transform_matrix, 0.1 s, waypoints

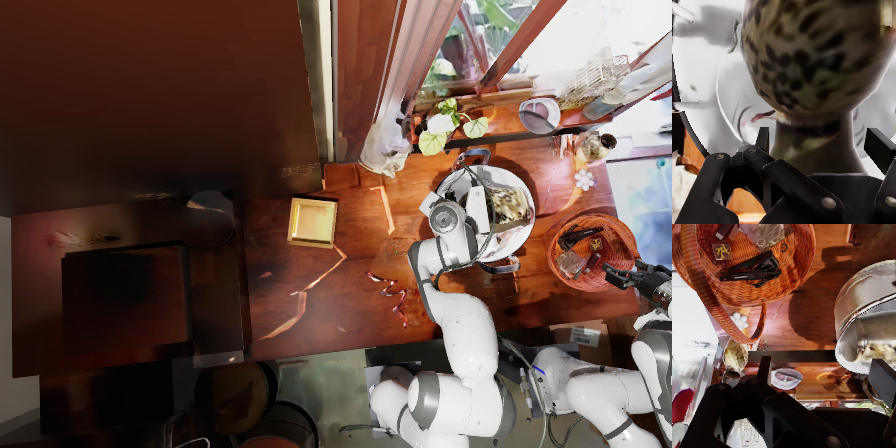R 346 -333 225, 47 3 -88, 1 100 4, 89. L 556 37 34, 13 -36 -92, -99 -3 -13, 89. Camera 398 443 1401, 13 -2 -99, -12 -99 0
right matrix: -0.881 0.006 0.472 0.346 0.023 0.999 0.030 -0.333 -0.472 0.037 -0.881 0.225; gripper: 0.089
left matrix: -0.025 -0.991 0.134 0.556 -0.931 -0.026 -0.363 0.037 0.363 -0.134 -0.922 0.034; gripper: 0.089

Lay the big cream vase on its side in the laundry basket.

left matrix: -0.010 -0.987 0.163 0.550 -0.921 -0.054 -0.386 0.040 0.389 -0.154 -0.908 0.116
